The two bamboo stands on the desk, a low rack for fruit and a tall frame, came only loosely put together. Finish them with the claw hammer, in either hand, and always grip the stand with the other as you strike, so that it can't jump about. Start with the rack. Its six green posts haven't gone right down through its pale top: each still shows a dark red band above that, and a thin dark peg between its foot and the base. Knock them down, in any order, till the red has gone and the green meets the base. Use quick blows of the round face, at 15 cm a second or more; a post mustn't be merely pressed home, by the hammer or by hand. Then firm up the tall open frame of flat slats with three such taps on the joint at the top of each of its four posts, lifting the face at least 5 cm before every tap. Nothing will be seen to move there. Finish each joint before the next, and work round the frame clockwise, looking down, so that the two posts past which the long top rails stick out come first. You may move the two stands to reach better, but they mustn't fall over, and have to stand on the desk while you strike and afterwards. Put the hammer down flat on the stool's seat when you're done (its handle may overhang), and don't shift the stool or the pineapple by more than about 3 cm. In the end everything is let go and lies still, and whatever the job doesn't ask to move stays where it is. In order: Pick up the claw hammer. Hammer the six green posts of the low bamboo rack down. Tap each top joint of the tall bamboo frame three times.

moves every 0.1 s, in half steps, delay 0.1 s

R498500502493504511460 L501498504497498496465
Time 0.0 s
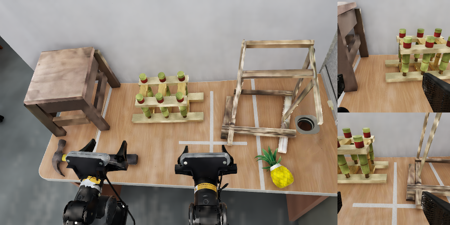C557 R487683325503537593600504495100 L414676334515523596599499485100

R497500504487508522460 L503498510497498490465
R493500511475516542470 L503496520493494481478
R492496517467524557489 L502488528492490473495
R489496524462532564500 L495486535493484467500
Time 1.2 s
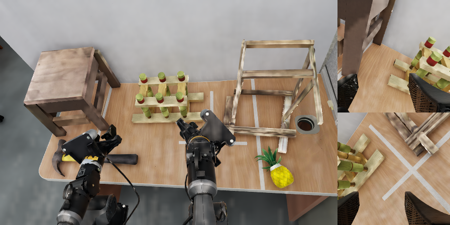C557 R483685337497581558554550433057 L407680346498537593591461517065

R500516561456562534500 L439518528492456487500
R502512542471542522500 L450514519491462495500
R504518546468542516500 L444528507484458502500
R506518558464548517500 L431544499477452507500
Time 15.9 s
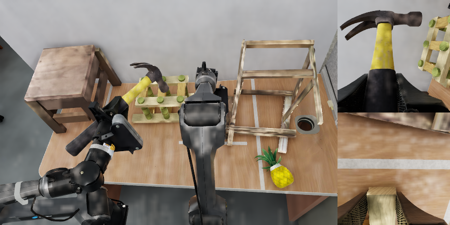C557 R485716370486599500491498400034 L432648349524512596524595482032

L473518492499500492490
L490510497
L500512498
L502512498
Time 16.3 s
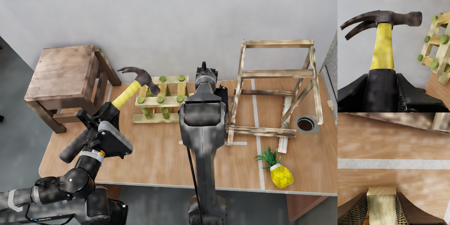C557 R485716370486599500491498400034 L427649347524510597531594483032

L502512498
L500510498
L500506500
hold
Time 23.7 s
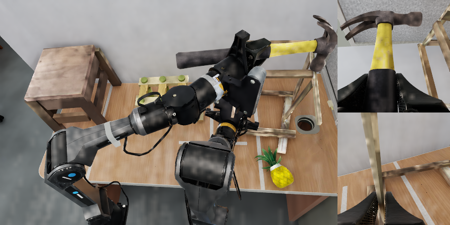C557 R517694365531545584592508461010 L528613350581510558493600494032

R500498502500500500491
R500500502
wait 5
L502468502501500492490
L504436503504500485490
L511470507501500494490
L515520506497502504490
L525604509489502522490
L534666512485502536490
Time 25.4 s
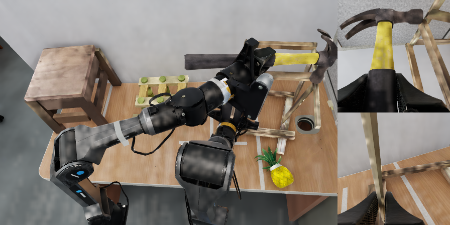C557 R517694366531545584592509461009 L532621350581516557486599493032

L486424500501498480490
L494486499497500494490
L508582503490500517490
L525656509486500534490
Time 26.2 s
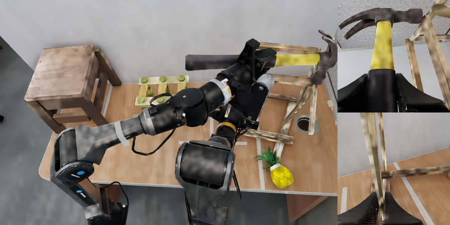C557 R517694366531545584592508461008 L532621350581516556486599492032

L482416504503498479490
L490482503499498494490
L507580505492498517490
L524656511486500534490
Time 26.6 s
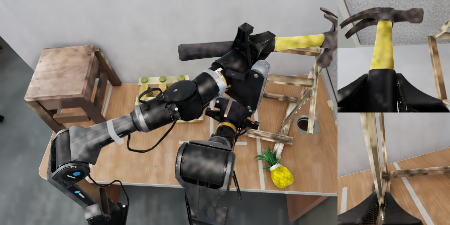C557 R517694366531545584592508461008 L530611350581508557494600495032

L515588508492500519490
L499492506497498496490
L463414507504494481490
L437374509506492473490
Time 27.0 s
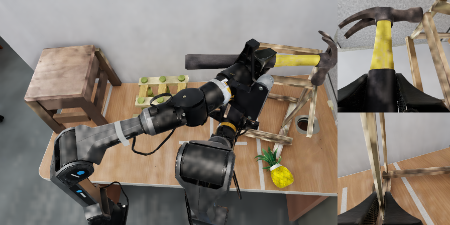C557 R517694366531544584592509461008 L532621350581516557486599492032

L385394513505484477490
L343430521502476484490
L320478528499470490490
L321514534496466499490
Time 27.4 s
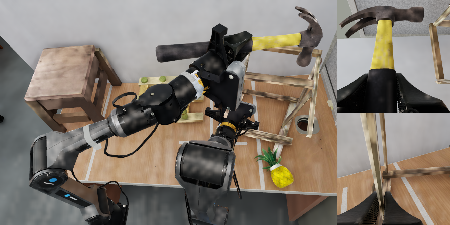C557 R517694366531544584592509461008 L514606350578505562497600496032

L363554533493470507490
L401578527492476513490
L462626521487486526490
L503664520483494537490
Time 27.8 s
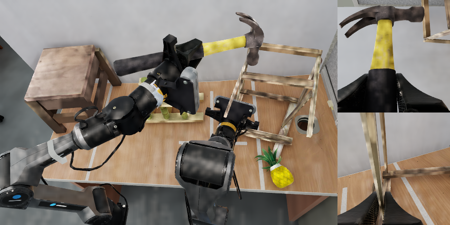C557 R517694366531544584592509461008 L492613354568510573494600493032

L506580513490496517490
L493484507501498494490
L486422502508498483490
L482382498512498472490
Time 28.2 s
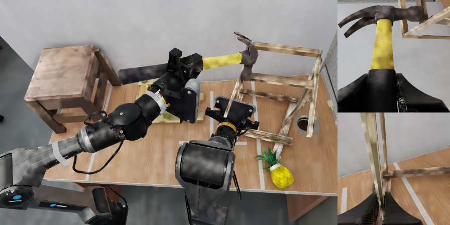C557 R517694366531544584592509461008 L491622355566517573487599489032

L488428502508498483490
L497496504497498496490
L515594510489498520490
L530662516481498537490
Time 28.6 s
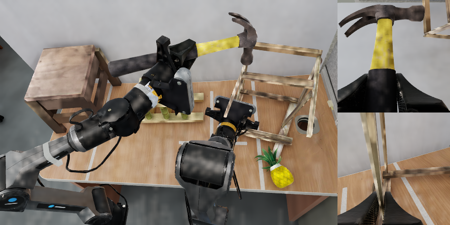C557 R517694366531544584592509461008 L489612354567508574495600493032

L518592514489498522490
L499496508500498498490
L486422502508498481490
L480382499510498472490
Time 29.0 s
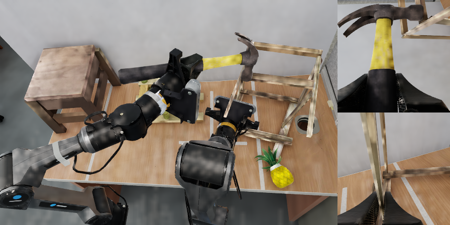C557 R517694366531544584592509461008 L491622355566517573487599489032

L486426502506498483490
L496494503500498498490
L515594510489498520490
L530664516481498537490
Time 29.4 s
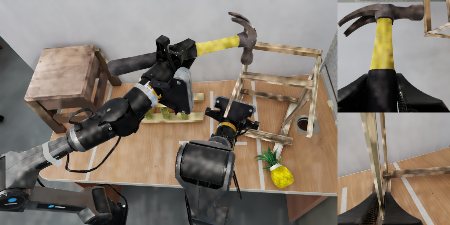C557 R517694366531544584592509461008 L489611355567508574495600494032

L520594511489498520490
L501496508500498498490
L492418517508494481490
L490378530512490472490
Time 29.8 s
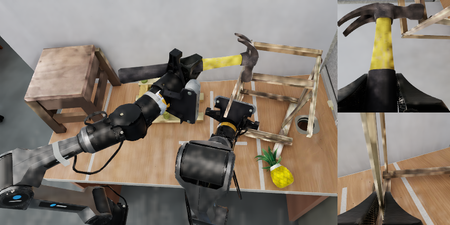C557 R517694366531544584592509461008 L491622355566517573487599489032

L506394572511482474490
L521438608506474483490
L530488619499474492490
L535514610498476498490
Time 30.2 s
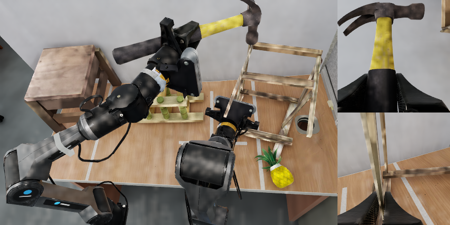C557 R517694366531544584592509461008 L493604365562502579501600496032

L522516572498484500490
L507504539498490498490
L494494519499494496490
L490488513499494494490
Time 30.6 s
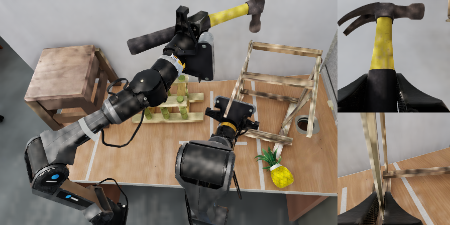C557 R517694366531544584592509461008 L497609375556505582499600495032

L489492512499494496490
L489494512499494496490
L491496511499496496490
L495498509
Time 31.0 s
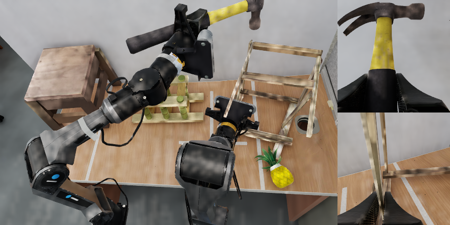C557 R517694366531544584592509461008 L497607376556504583501600495032

L497500504
hold
hold
hold
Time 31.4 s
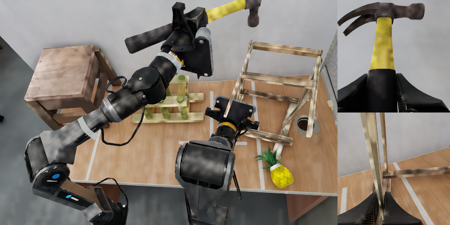C557 R517694366531544584592509461008 L496607376555503583502600495032

L511528507497500506490
L520554513493500511490
L529612518485500524490
L529662520478500533490
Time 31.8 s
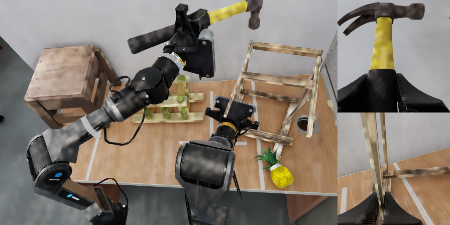C557 R517694366531544584592508461008 L498611377555506583500600493032

L513588508488500518490
L496492499500500498490
L486416488512500484490
L484374484517500476490
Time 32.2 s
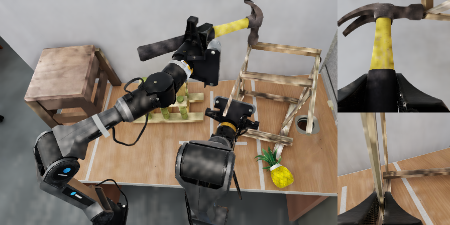C557 R517694366531545584592507462008 L500621380553514583493599488032

L488422485510502485490
L493486491502502498490
L508586499489502520490
L521658509480502535490
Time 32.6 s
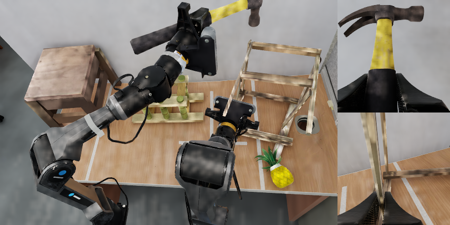C557 R517694366531545584592507462008 L498611379554506584500600493032

L513590504489502520490
L499496496500500500490
L488414487512502484490
L484374484517502476490
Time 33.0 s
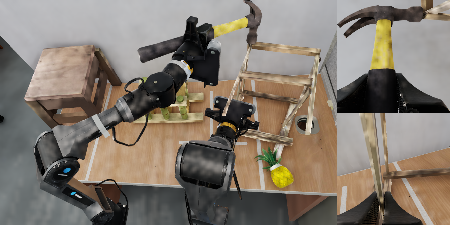C557 R517694366531545584592507462008 L500621380553514584493599488032

L488422485510502485490
L494488489502502500490
L512586496489502520490
L525658505480502533490
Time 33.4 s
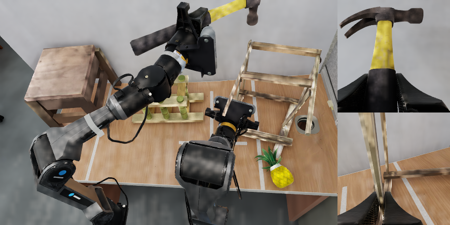C557 R517694366531545584592508461008 L498611379554506584500600493032

L516590500489502520490
L501496494500502500490
L508412483512506486490
L523370475517508479490
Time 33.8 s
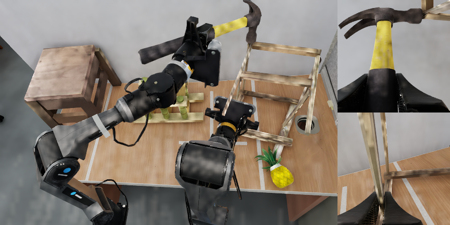C557 R517694366531545584592508461008 L500621380553514584493599488032

L576388464514516482490
L621432455507522493490
L657484451503526506490
L677516448502528512490
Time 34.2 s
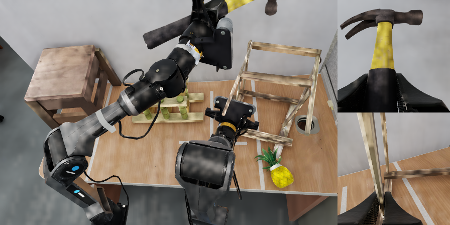C557 R517694366531545584592508461008 L511602376558501581503600497032

L659524452501526510490
L629512456503522506490
L575496470504514501490
L530482480504510497490
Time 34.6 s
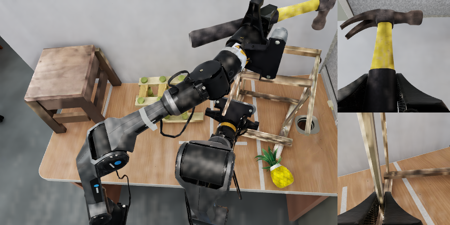C557 R517694366531545584592508461008 L536609370567506574496600496032

L504474485503506496490
L498472488503506496490
L500472486503506496490
L502474486503508496490
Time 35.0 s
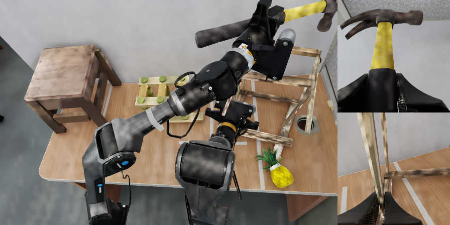C557 R517694366531545584592508461008 L538609370567506574495600496032

L502478486503508496490
L502480488503506496490
L503484490503506496490
L501492494
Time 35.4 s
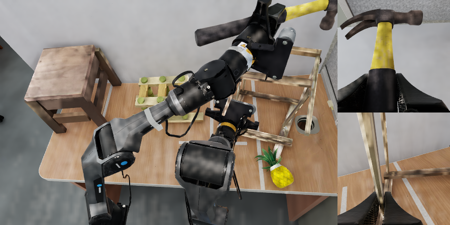C557 R517694366531545584592508461008 L538607369569504573497600497032

L501498496
L502504500
L502508502
L502510502
